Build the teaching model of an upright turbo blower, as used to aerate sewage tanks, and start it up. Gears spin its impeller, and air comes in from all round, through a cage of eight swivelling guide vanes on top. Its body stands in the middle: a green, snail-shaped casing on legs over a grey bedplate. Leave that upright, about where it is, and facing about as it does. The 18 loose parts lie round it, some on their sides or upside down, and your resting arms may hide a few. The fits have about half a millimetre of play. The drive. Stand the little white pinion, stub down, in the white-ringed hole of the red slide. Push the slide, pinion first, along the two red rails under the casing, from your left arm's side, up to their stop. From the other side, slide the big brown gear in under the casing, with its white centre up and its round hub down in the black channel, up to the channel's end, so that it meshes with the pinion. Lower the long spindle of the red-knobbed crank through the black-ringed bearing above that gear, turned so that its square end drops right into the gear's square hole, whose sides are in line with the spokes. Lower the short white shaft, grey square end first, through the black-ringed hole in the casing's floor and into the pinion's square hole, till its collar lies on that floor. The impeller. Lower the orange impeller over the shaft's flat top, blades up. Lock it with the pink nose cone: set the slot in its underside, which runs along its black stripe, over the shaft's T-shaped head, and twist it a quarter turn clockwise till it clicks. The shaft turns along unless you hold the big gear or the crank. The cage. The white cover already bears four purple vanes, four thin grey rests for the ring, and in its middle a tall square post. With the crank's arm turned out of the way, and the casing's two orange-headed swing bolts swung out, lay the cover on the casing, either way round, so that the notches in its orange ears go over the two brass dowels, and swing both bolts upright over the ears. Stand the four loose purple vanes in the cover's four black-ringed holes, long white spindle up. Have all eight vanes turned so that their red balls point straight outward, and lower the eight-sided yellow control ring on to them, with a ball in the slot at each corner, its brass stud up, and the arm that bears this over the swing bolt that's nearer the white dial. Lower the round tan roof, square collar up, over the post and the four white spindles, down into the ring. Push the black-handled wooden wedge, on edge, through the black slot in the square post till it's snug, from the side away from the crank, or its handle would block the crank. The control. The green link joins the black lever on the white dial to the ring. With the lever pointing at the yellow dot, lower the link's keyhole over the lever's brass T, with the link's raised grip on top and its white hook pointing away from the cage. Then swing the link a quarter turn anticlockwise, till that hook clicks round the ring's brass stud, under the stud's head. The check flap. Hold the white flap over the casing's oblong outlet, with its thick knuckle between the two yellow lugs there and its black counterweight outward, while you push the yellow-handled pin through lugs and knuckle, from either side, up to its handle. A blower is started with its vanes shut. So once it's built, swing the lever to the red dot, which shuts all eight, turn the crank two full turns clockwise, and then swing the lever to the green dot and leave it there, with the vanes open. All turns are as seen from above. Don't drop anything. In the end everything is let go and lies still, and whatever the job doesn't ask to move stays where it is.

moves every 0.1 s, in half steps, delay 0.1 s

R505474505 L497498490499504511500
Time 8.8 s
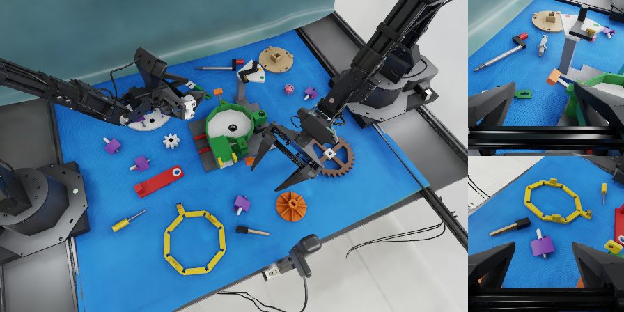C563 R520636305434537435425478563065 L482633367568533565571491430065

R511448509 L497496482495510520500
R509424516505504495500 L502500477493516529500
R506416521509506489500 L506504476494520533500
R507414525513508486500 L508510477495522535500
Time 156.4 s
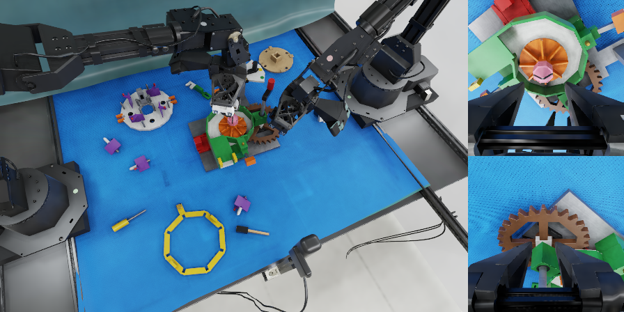C563 R533646348477596514452501412025 L503631349501600501519499598044

L507494494502492499500
L508496492502492499500
L507488494
L505482496
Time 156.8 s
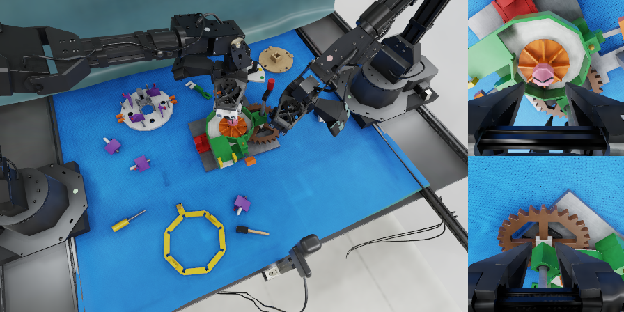C563 R533646348477596514452501412025 L504634349500600500514500599044

L503478497
L501476498
L501476498
L501476498
L501478498
L502478499
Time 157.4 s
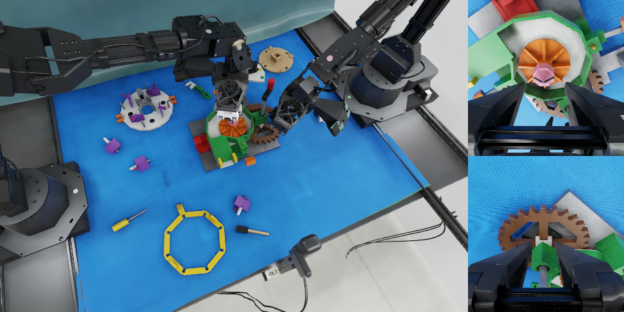C563 R533646348477596514452501412025 L504634348500600501514499599044

L502482499
L502490499
L500494500
hold
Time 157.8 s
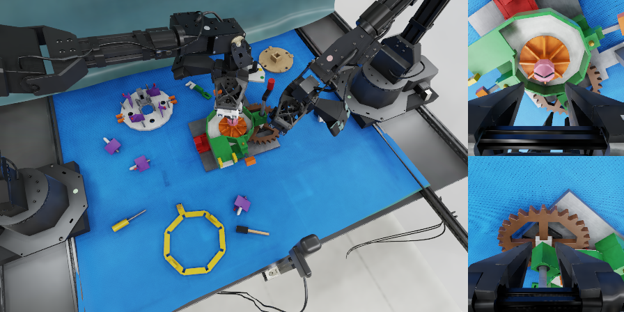C563 R533646348477596514452501412025 L504632348501600501514499599044

hold
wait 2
R496518501
R493530504
R493538506
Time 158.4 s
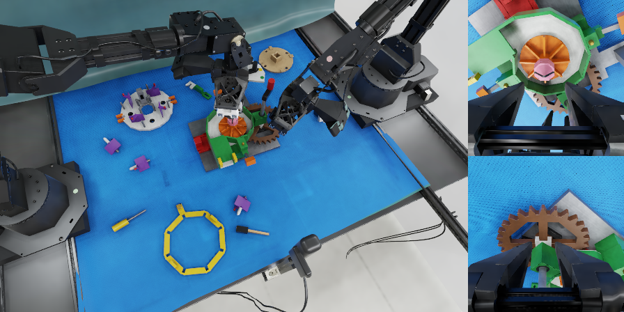C563 R533647348476596514453501412025 L504632348501600501514498599044

R494532508
R495528505
R497526505
R497524505
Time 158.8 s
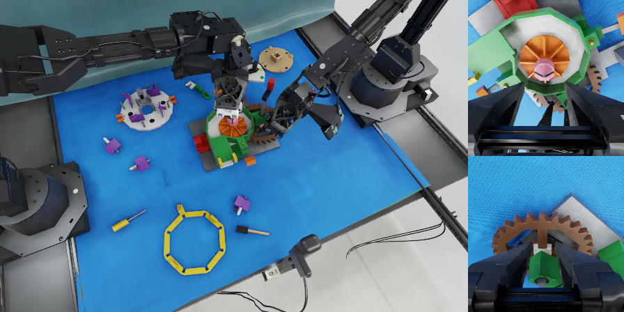C563 R532652348476596514453501412025 L504632348501600501514498599044

R497522505
R497522505
R499516504
R501514502
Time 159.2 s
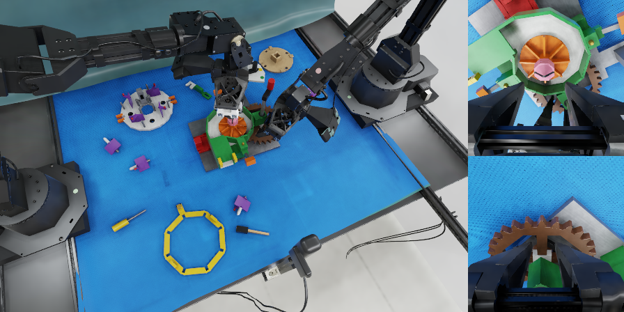C563 R531655348476596513453501412025 L504632348501600501514498599044

R501514504
R501510504
R501508504
R503506503
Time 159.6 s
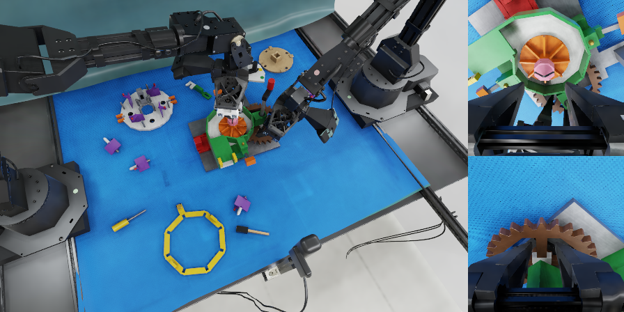C563 R531656349476596513453501412025 L504632348501600501514498599044

R502506501
R502506501
R501504502
R501504502500502500474
R500502500500502500474
R501502502500500500487
